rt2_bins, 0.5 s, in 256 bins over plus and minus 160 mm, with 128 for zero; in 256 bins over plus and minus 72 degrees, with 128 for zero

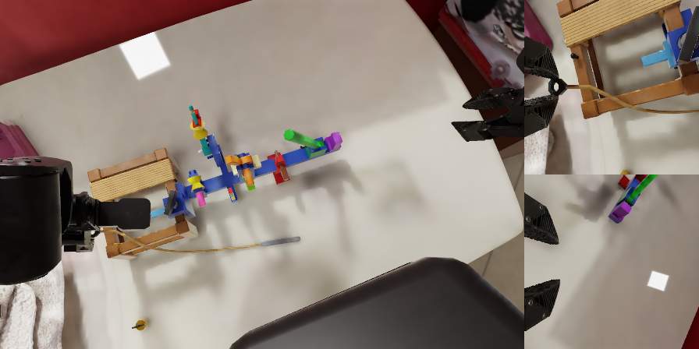R 316 -432 241, 40 28 -87, 57 -82 0, 43. L 349 321 187, 5 20 -98, -96 28 0, 20. Camera 168 29 942, 23 -8 -97, -33 -94 0

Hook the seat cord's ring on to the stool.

0 128 128 128 128 128 128 137 150 123 116 127 129 122 255
